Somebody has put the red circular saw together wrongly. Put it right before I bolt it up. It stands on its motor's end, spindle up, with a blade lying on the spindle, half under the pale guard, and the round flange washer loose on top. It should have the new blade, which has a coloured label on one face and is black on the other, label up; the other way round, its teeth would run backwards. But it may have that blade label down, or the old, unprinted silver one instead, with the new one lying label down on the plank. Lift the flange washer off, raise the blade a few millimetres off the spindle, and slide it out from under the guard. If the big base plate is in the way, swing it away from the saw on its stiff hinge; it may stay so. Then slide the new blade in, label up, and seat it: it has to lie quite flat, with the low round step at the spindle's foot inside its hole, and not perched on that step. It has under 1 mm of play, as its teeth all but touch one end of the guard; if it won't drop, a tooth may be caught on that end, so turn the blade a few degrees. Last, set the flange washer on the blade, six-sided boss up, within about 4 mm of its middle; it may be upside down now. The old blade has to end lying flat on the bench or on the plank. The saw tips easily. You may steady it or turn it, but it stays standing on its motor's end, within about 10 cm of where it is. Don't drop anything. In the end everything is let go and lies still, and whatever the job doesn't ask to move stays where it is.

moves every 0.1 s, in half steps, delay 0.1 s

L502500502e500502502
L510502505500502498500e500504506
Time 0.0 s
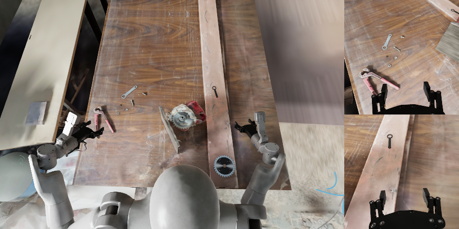C567 R598757348482559579598501521071e583749227 L410728331537561570590496456071e399722216

L523504513502506494500e501508514
L535506518502508492500e503514522
L547506523501510490500e504516528
L558504529503514488500e504518536
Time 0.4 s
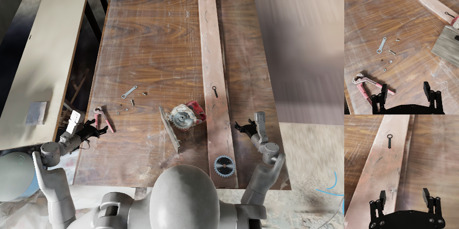C567 R598757348482559579598501521071e583749227 L416729334543559568587493451071e400724219

L570502534503516486500e504520544
L582500536503520484500e507520552
L590496537503522486500e507520558
L600492537503524486500e507516564
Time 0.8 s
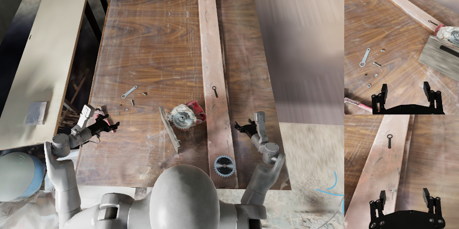C567 R598757348482559579598501521071e583749227 L431729340557553563579486440071e401727228

L610488534503526488500e508514568
L616484532503528490500e510510574
L622480527504532492500e510504578
L623478521504532494500e510496580
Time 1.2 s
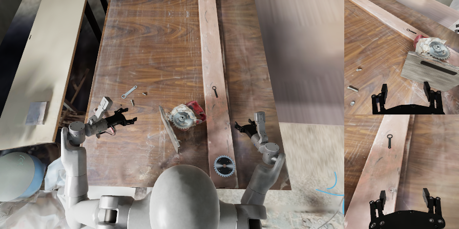C567 R598757348482559579598501521071e583749227 L454728347573547551564481426071e403730242

L623476513504534496500e510490580
L621480507506534500500e510484582
L616480502504532504500e510478582
L610486496504532508500e512470579
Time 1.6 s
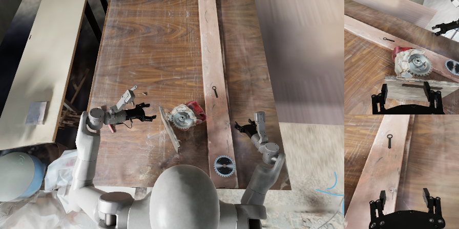C567 R598757348482559579598501521071e583749227 L477724348583544535546481413071e404728257

L600488491505532512500e510462578
L589496487505530514500e510456574
L579500486505526516500e510452568
L565506486503524520500e511448563
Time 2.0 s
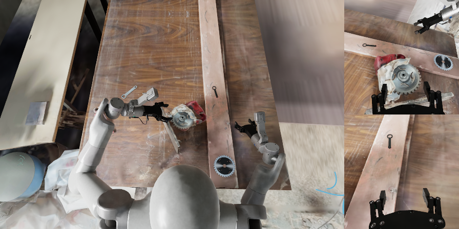C567 R598757348482559579598501521071e583749227 L500723346585551515525487404071e407719274

L551510489505522522500e511444559
L540514494505518522500e509442552
L528518496505516524500e508440544
L516520499505514524500e508440538
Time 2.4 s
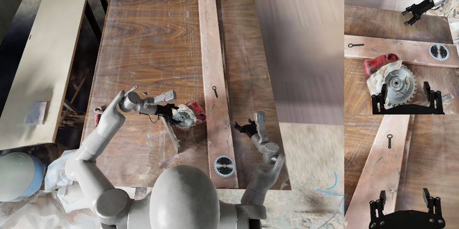C567 R598757348482559579598501521071e583749227 L509726343578562505513491401071e408710284

L506518502505510522500e506444532
L498518506505508522500e505448526
L493516510505506520500e505450522
L491512511505504518500e505456516
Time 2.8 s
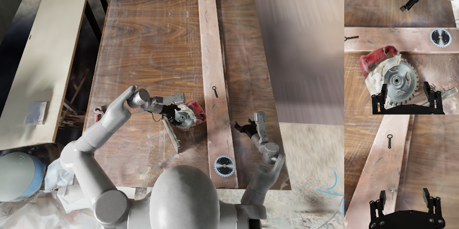C567 R598757348482559579598501521071e583749227 L511731343566575501505496400071e410697291

L487510511505502516500e503464512
L489508511505502512500e502470508
L490506509502500508500e502478506
L494502506e502488504
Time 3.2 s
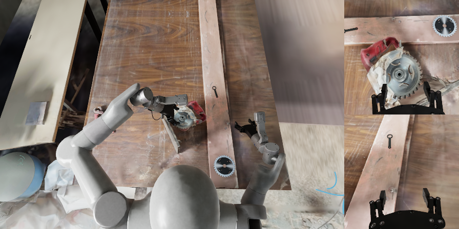C567 R598757348482559579598501521071e583749227 L508733345558581502503499400071e410691294

L498500504e502494502
hold
hold
hold
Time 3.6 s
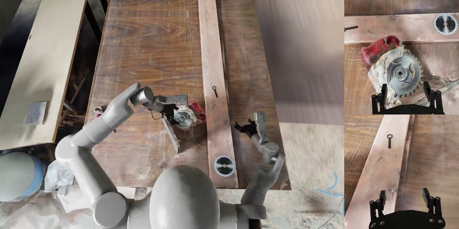C567 R598757348482559579598501521071e583749227 L508733346558582502504500400071e411689294

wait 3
L506510502500500502471
L512518503500500502471
L510516503500502500482
L508516504500500500491
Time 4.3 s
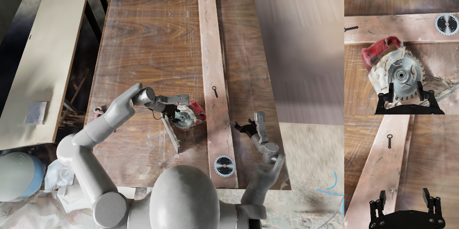C567 R598757348482559579598501521071e583749227 L510735346557582502504500400044e412690295

L510518505500500500494
L510516503
L508516504
L508514504
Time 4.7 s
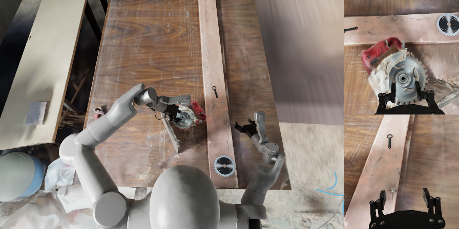C567 R598757348482559579598501521071e583749227 L511737347558582502503500400037e413691296

L508514504
L506512504
L506512500
L506512500
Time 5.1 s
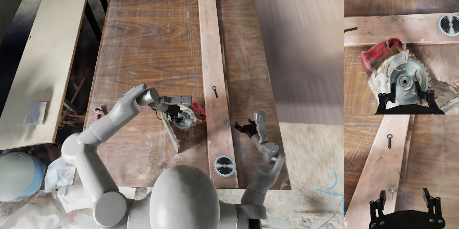C567 R598757348482559579598501521071e583749227 L513739348558582502503500400037e415692297

L506512500
L504510500
L504510500
L504508500
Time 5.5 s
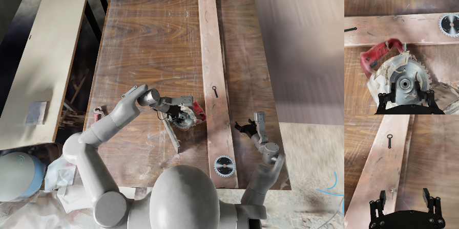C567 R598757348482559579598501521071e583749227 L514741348558582502503500400037e416693297

L504508500
L504510500
L504512500
L504512500
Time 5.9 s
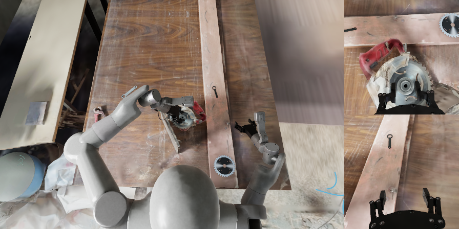C567 R598757348482559579598501521071e583749227 L515742348558582502503500400037e416693297

L504510500
L504510498
L504510498
L504508498498500500474
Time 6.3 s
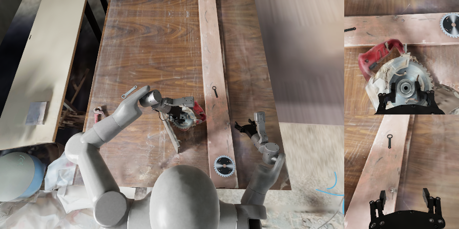C567 R598757348482559579598501521071e583749227 L516744348558582502503500400037e417694297

L502504500500500500474
L500502500500500500485
L500502498500500502492
L500502498500500502492
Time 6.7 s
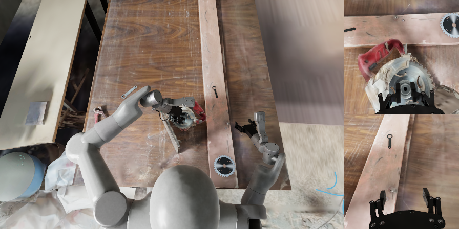C567 R598757348482559579598501521071e583749227 L516744348558582502504500400020e417694298

L500502498500500500492
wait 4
L500494498
L500488498
L496482500
L494476500
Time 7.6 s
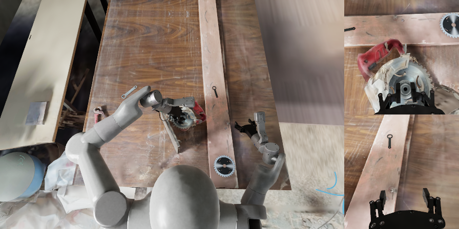C567 R598757348482559579598501521071e583749227 L516744348557582502504500400020e417694298

L486476501
L480476499
L478476501
L478476499
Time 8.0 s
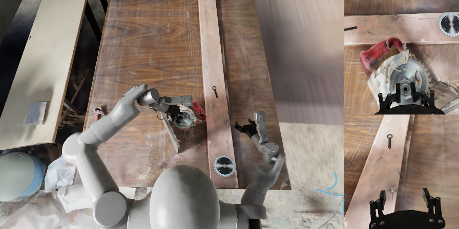C567 R598757348482559579598501521071e583749227 L513740348557582502504500400020e415692297

L486484499
L486484501
L482480499
L484482501
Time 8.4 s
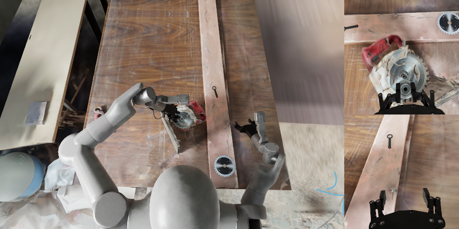C567 R598757348482559579598501521071e583749227 L509737348557582502504500400020e412690295

L484484499
L482480497
L486484501e490478495
L496490500e496482500
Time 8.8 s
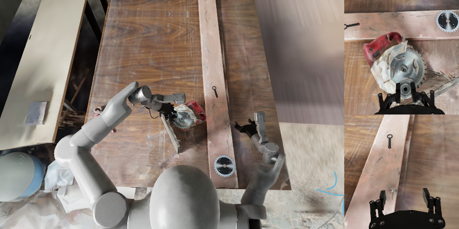C567 R598757348482559579598501521071e583749227 L505734348557582502504500400020e410689294

L496496502
hold
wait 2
R496498500e500500500
R486496503502496500500e504500498
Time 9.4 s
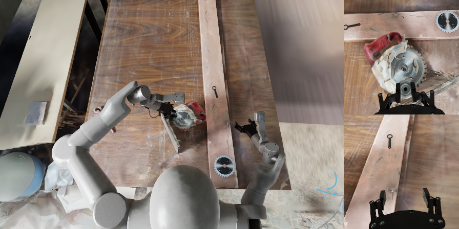C567 R598757348482559579598501521071e583749227 L505733348557582502504500400020e409687293

R470490506506490502500e506498496
R456486506508484504500e510496493
R442484507510480503500e514496491
R430480506510478505500e517494489
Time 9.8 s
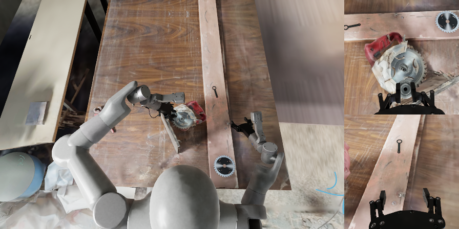C567 R592755349476556580596502528071e584749227 L505733348557582502504500400020e409687293

R416478501512476507500e519492485
R408472497515474509500e521492483
R399472489515472513500e523490483
R393468482515470517500e525488483
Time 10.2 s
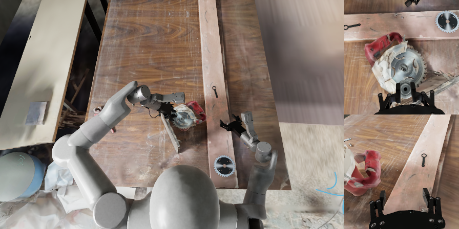C567 R574749350458545579589505544071e588748224 L505733348557582502504500400020e409687293

R390466472513470521500e527488482
R392462466511472525500e527486480
R394460458510474530500e529484480
R399456451508476534500e529482480
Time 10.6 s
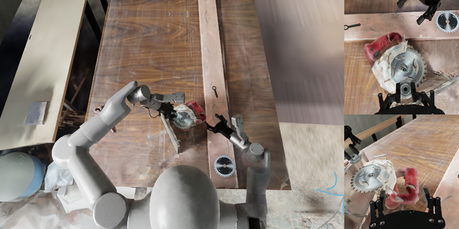C567 R548739344433524570574515565071e594745220 L505733348557582502504500400020e409687293

R409456449504478538500e531480480
R421456448500482540500e531480480
R435460449494486542500e529478480
R447462451488488545500e529478480
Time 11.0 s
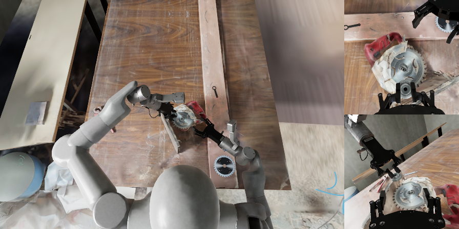C567 R530728334420499561557533575071e600741216 L505733348557582502504500400020e409687293

R462470458484492545500e529476482
R474478467480498545500e529476484
R485490475474500543500e529474484
R495502480468502540500e527474486
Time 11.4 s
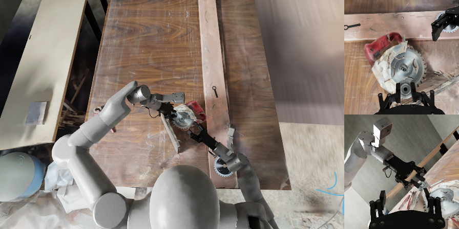C567 R524721328422480559540556573071e605737213 L505733348557582502504500400020e409687293

R503516488464506536500e525474487
R506528492462508534500e523476487
R510540493462510532500e522476491
R512550493461510528500e522478491
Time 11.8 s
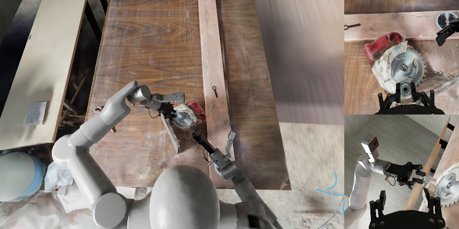C567 R525724326434474570520584550071e610732210 L505733348557582502504500400020e409687293

R512560493459510522500e520478493
R512564491461510518500e518480493
R509562487465508516500e516482495
R509560485467508514500e514484495
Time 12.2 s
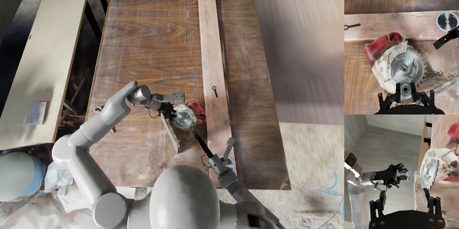C567 R529736325444486582508597522071e614728209 L505733348557582502504500400020e409687293

R507554486470506510500e512486495
R505544486476504507500e510488497
R503532488484504505500e506492500
R502520492490502503500e504496500
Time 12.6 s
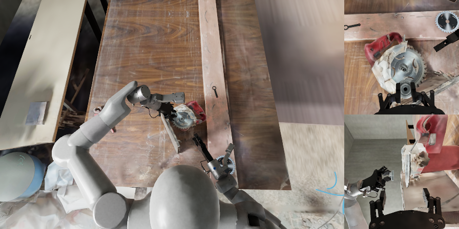C567 R530746323449498586501600503071e616725208 L505733348557582502504500400020e409687293

R500508496e502498500
hold
hold
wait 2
R495500510500500500485
